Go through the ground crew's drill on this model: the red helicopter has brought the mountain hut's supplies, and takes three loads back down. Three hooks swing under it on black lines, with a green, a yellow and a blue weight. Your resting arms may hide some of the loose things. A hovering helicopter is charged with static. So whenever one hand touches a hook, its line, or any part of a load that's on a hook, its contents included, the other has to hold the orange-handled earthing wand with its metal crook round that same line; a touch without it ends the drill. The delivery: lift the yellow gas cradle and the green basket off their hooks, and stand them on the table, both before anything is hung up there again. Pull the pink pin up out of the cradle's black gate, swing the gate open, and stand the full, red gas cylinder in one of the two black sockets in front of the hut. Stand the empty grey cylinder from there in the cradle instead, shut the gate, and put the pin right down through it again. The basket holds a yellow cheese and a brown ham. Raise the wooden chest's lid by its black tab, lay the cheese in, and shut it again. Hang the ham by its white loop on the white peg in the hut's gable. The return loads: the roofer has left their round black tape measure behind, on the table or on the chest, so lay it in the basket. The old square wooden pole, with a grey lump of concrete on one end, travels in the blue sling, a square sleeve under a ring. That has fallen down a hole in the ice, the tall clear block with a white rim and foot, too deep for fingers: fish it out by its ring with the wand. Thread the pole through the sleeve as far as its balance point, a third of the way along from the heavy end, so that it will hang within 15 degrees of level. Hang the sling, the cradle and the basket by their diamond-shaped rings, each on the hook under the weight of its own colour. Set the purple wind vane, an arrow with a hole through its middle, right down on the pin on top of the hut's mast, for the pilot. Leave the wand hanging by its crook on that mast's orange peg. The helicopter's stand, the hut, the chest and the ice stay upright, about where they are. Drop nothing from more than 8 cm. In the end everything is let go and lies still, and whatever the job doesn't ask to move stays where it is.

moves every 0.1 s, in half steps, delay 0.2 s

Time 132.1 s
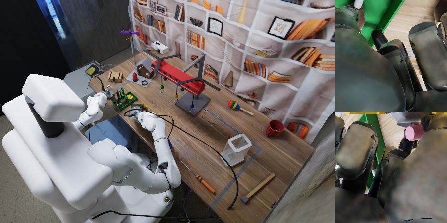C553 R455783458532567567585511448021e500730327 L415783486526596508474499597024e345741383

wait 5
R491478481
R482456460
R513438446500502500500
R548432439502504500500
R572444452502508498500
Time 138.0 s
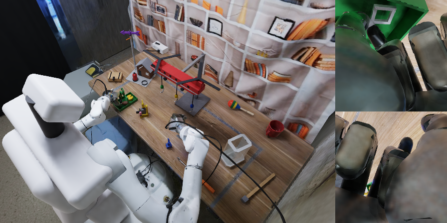C553 R518752415545567559573510432021e509701282 L418792486526596507475500597004e347742382

L488466486
L483468480
L483468478
L488482486
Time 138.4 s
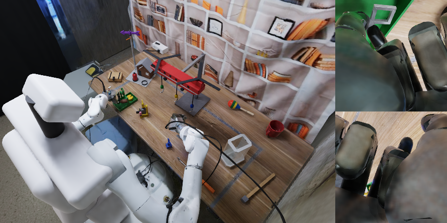C553 R518752415545567559573510432021e509701282 L416784484526596507475499597004e345741382

L495496495
hold
hold
hold
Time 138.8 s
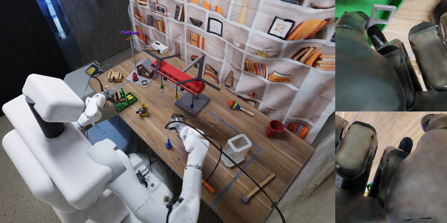C553 R518752415545567559573510432021e509701282 L414782483526596507475499597004e340738380

L488500498506508503499
L476498499513516504499
L468496500519522507499
L468496502521524509499
L468498500524526511499
L468498502524528511499
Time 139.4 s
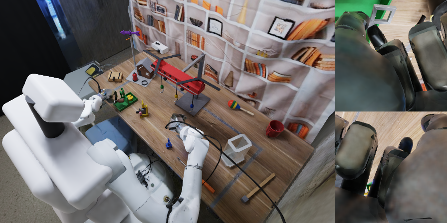C553 R518752415545567559573510432021e509701282 L411781483525596515490487599004e330732379

L466500505524530511499
L465500509526528513499
L463500511526526513499
L467500509526526511499
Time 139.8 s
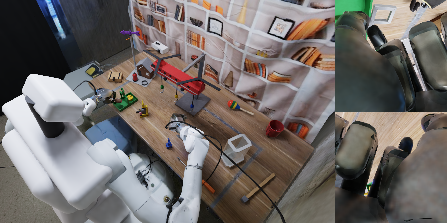C553 R518752415545567559573510432021e509701282 L407779485524593528511468594004e317721379

L467498513526526513499
L470500516526526513499
L472496520526526513499
L475496522526526513499
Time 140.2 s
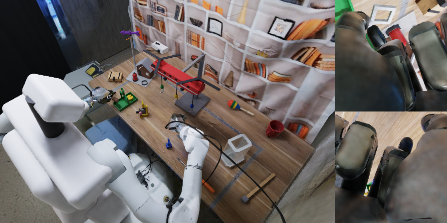C553 R518752415545567559573510432021e509701282 L402777487525588541531452582004e309713382

L479494525528526512499
L479494527528524512499
L484492528528524514499
L488490532528524514499
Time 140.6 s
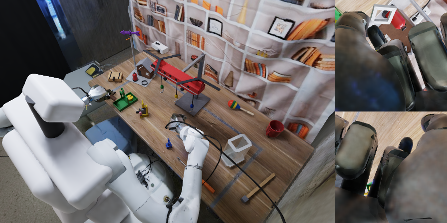C553 R518752415545567559573510432021e509701282 L399775492528580553549441564004e305708388

L497490535528522514499
L500488540528522514499
L510486543530522514499
L513484549530522514499
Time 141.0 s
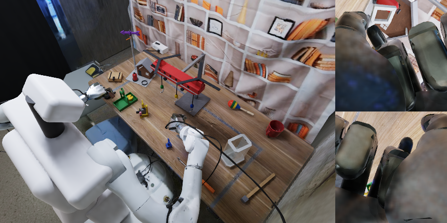C553 R518752415545567559573510432021e509701282 L399773498530571564564436542004e304707397

L521484552528522516499
L526484555529520518499
L536482558529520518499
L542482559529520518499
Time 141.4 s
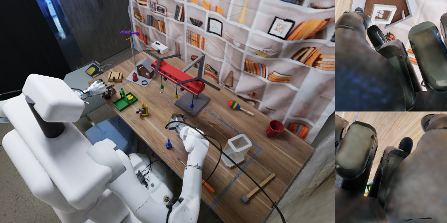C553 R518752415545567559573510432021e509701282 L402770507533561572577438517004e306708408

L550484558525518519499
L552486555523518517499
L542490541516512514499
L542494541514512514499
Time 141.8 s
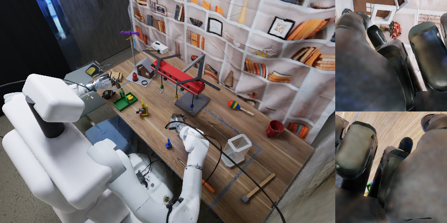C553 R518752415545567559573510432021e509701282 L412767518536552578585448496004e310708421

L552496541516514516499
L550492544516512516499
L552496541514512516499
L556500543515512518499
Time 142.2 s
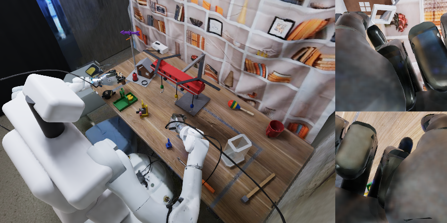C553 R518752415545567559573510432021e509701282 L421766526537547580589458483004e316708432

L559498544514512516499
L560500542512512516499e546492558
L556502537513512518499e546494552
L549502532510512517499
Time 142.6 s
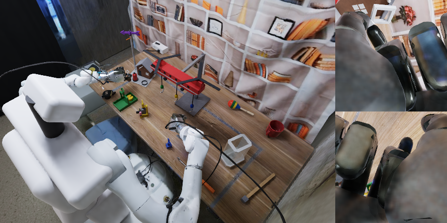C553 R518752415545567559573510432021e509701282 L431767534538544581592472472004e323707442

L538502525508508511499
L533500522507506509499
L528504516505506507499
L522502513503506506499
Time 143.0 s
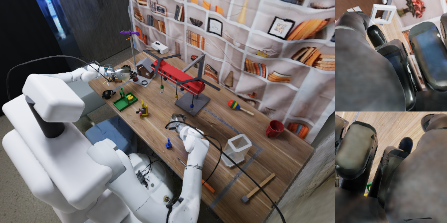C553 R518752415545567559573510432021e509701282 L439768539539543581592484464004e330707449

L517502510503504506499
L516502510503504506499
L515504508503504504499
L515504508503502504499
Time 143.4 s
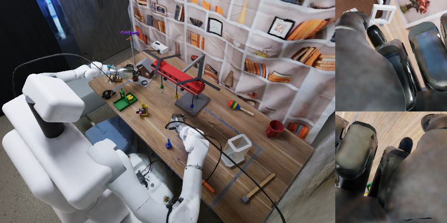C553 R518752415545567559573510432021e509701282 L443768541540543581591489461004e334708452

L515504506503502504499
L511502507
L505502503
hold
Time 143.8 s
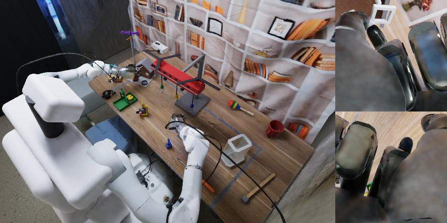C553 R518752415545567559573510432021e509701282 L445769543540542581591491460004e336708454

hold
hold
hold
hold
hold
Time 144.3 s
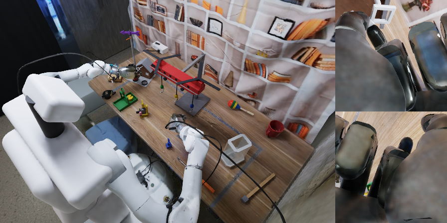C553 R518752415545567559573510432021e509701282 L445769543540542581591491460004e337709454

hold
L505504507
L510506515502502498499
L513506520
L511506523
L508500515
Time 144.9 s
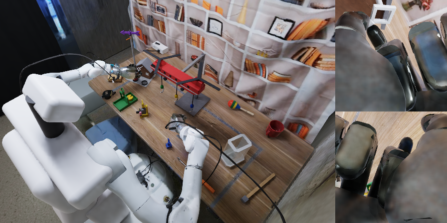C553 R518752415545567559573510432022e509701282 L447771546541541581590491458004e340711455

L506500513
L506504513
L506504515
L508506513
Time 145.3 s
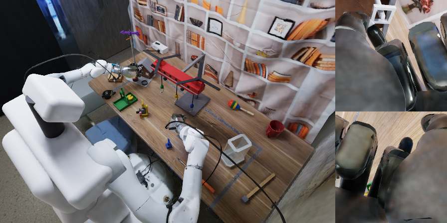C553 R518752415545567559573510432022e509701282 L448771548541541581591491458004e343712456

L508506511
L506508511
L503504508
L503500504500500500525
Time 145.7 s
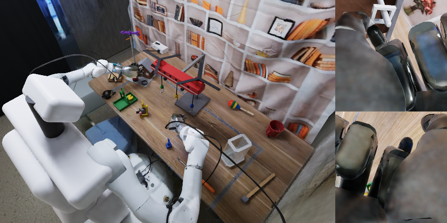C553 R518752415545567559573510432022e509701282 L449773550541541581591491459004e346713457

L502498502500500500525
L500500500500500500515
hold
hold
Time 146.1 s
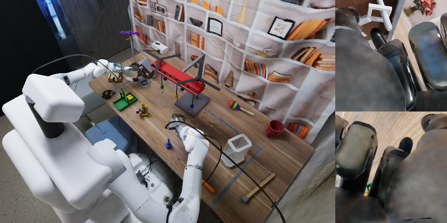C553 R518752415545567559573510432022e509701282 L450773551541541581591491458023e347714457

hold
hold
hold
hold
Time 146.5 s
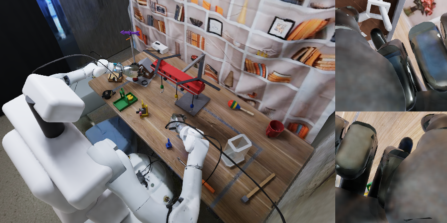C553 R518752415545567559573510432022e509701282 L450773551541541581591491458023e347714457

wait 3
L492490483
L481480464
L476478455
L475480451
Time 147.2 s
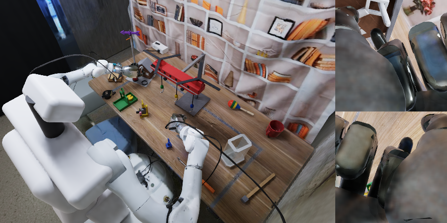C553 R518752415545567559573510432022e509701282 L448771548541541581591490459023e343712456

L465492468489492491515
L456502486479484483515
L447512495477480479508
L447510493477480479500
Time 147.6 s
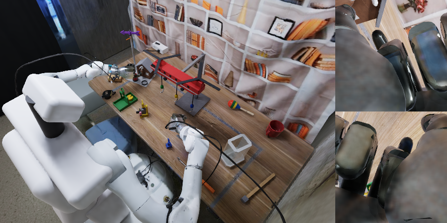C553 R518752415545567559573510432022e509701282 L441768541539545580592479467037e333709450

L442510490477480479500
L442508488477480479500
L439510484477480479500
L439510482479480479500
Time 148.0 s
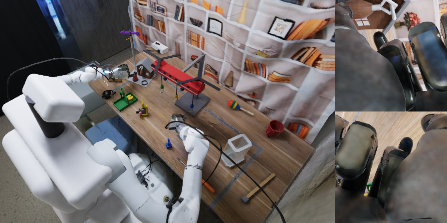C553 R518752415545567559573510432022e509701282 L431770540536552578591462483037e327711444

L439512482479480479500
L441512480479478479500
L441514480479478477500
L441516480479478477500
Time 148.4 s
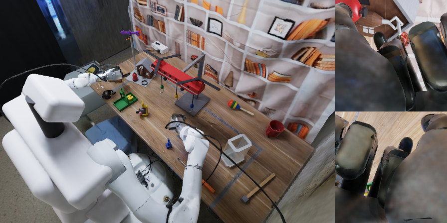C553 R518752415545567559573510432022e509701282 L419772537533558574585447504037e322713435

L441518484479478477500e480510456
L445518485481478476500e484510460
L452522488481478478500
L456524490481478476500
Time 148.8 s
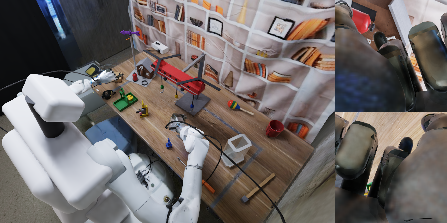C553 R518752415545567559573510432022e509701282 L408775534532564570572435525037e318716426

L463524497483478476500
L468524500483480478500
L482514502490486485500
L491512507492488485500
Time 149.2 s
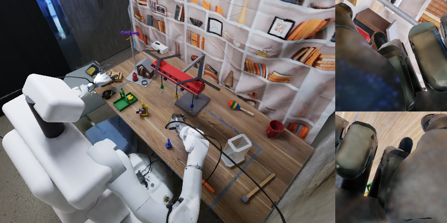C553 R518752415545567559573510432022e509701282 L399781532533568566554430546037e318721419

L493512511490486483500
L493516509490488485500
L499510506493492491500
L501508510495494493500
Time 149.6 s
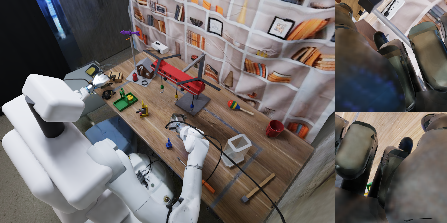C553 R518752415545567559573510432022e509701282 L397783534534569565544428554037e320724416

L504506512495494491500
L504508512495492491500
L506508511495492491500
L505506509495494493500
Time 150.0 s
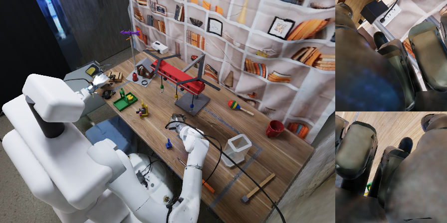C553 R518752415545567559573510432022e509701282 L397785536534569564537428558037e322726416

L503502506
hold
hold
hold
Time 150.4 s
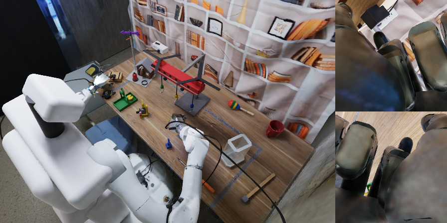C553 R518752415545567559573510432022e509701282 L397786537535569563533428561037e325728416

L504502512
L503504524
L504502530
L506498529
L505490522
L504482516
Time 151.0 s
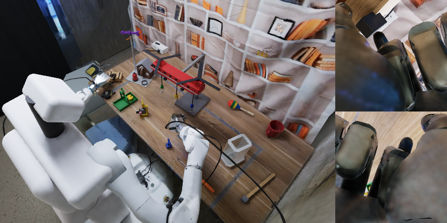C553 R518752415545567559573510432022e509701282 L398787541535570563533428561037e326729419

L502462512
L503444508
L500436512
L498440516
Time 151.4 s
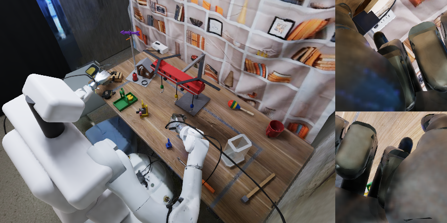C553 R518752415545567559573510432022e509701282 L399781544535570563533429562037e325727420

L499444524
L502446528
L501450536
L502454542
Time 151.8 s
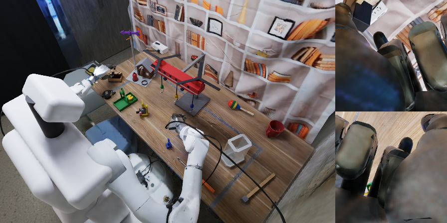C553 R518752415545567559573510432022e509701282 L399770549535570562533429562037e323724423

L503460548
L501464552
L502474556
L502480560
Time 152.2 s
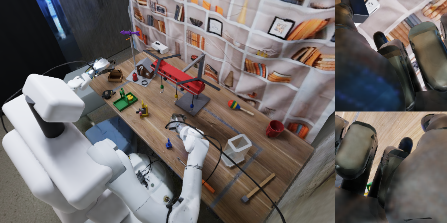C553 R518752415545567559573510432022e509701282 L399764556535570562533429561037e324722428

L503488548
L503492534
L504498528
L504500528
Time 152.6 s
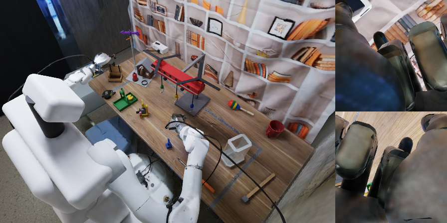C553 R518752415545567559573510432022e509701282 L399762566535570563533428561037e328721435

L501484508
L500470488
L500458484
L499456490
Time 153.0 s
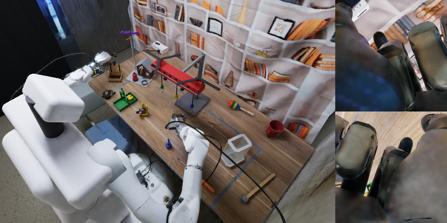C553 R518752415545567559573510432022e509701282 L399760567535570563533428561037e328720436

L500470498
L500486500e490486503
Le495490505
hold
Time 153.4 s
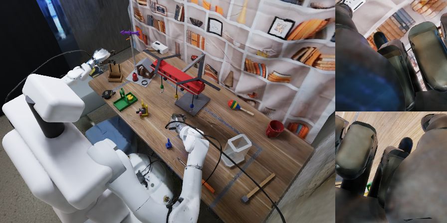C553 R518752415545567559573510432022e509701282 L399754566535569563533428561037e325718434

hold
hold
hold
hold
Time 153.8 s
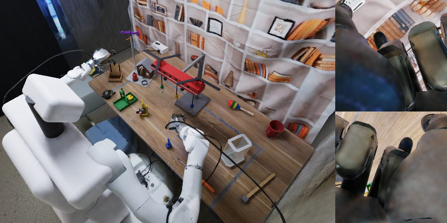C553 R518752415545567559573510432022e509701282 L399754566535569563533428561037e324718434

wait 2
L517506475498506502513
L532514451497512505513
L538518442495516507507
L541518444493522509500
L545514445491528511500
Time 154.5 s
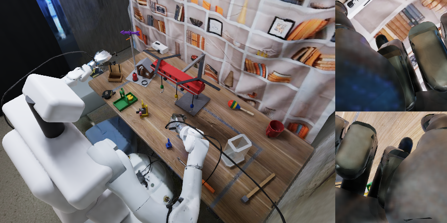C553 R518752415545567559573510432022e509701282 L405757559537572559539430560049e323716434

L531508463495522509500
L532508465493524511500
L538512456492530513500
L524508472495520509500
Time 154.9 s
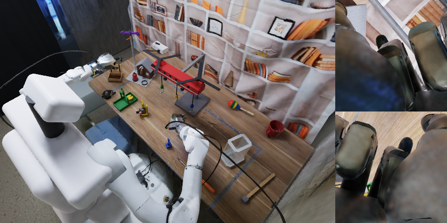C553 R518752415545567559573510432022e509701282 L413759549542577548555436554049e321711436

L522510473495520509500
L535512463491528511500
L545508458492534513500
L543510460492534515500
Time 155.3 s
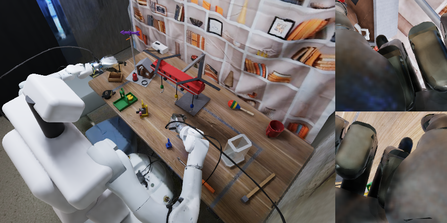C553 R518752415545567559573510432022e509701282 L421761540544583534571445544049e323705443

L541514458492536515500
L541514458492536515500
L539516458494534515500
L538514456494534515500e554510539
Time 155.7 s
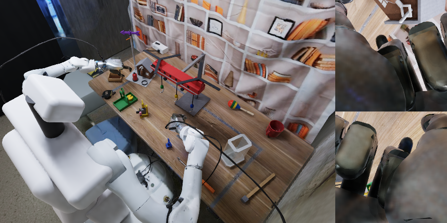C553 R518752415545567559573510432022e509701282 L428765531541589519584454529049e329701452

L536516455494534515500e558518537
L540510456494532513500
L538512452496532515500
L531520447496532517500
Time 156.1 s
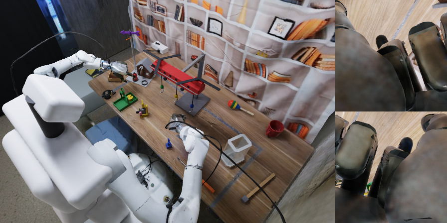C553 R518752415545567559573510432022e509701282 L434770520533594506594467508049e339701459

L522510467497520508500
L514512470497514508500
L501522465498514514500
L500524460498516514500
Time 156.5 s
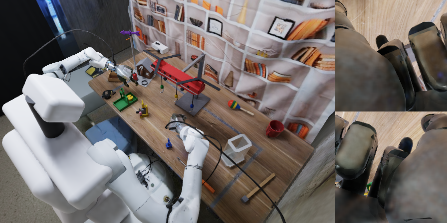C553 R518752415545567559573510432022e509701282 L437774512524597499597476493049e346702464

L504514469499512508500
L499510478499508508500
L490512485499506510500e499482508
L490508489499504508500e497480508
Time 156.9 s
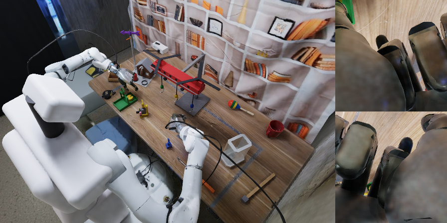C553 R518752415545567559573510432022e509701282 L436779505515599496598484485049e348701465

L487508492501504508500
L491508491501504506500
L491506491501504504500
L491506493501502506500
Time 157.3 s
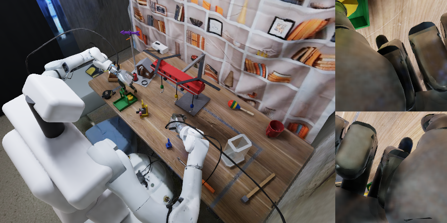C553 R518752415545567559573510432022e509701282 L434780503510599496598489482049e348699466

L491504493499502506500
L495502495
hold
hold
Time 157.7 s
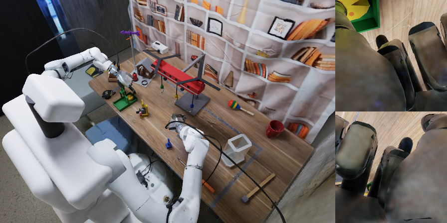C553 R518752415545567559573510432022e509701282 L432781501507600495598493481049e348699466

hold
L502514498
L499528496
L497536494
L497534494
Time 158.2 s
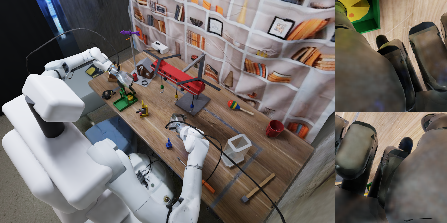C553 R518752415545567559573510432022e509701282 L433784501507600496598492481049e349700466

L499528496
L500524498
L498520500
L500516500e503494504
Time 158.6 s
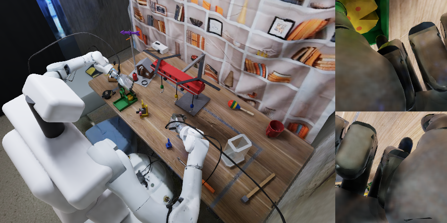C553 R518752415545567559573510432022e509701282 L432790501506600495598493481049e350702466

L502508500500500498476e501492504
L496504501500500500476
L498502502500500502487
L498500502502500502487
